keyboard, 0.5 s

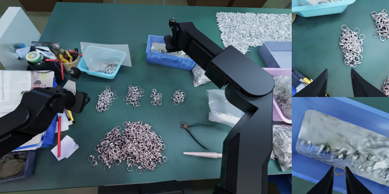R 154 497 541, -8 93 35, 98 1 21, 19. L -215 477 240, 18 85 49, 94 0 -34, 37. Base. Camera 583, 5 88 47, 100 -6 0

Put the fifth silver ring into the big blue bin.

R> f17 w4 x19
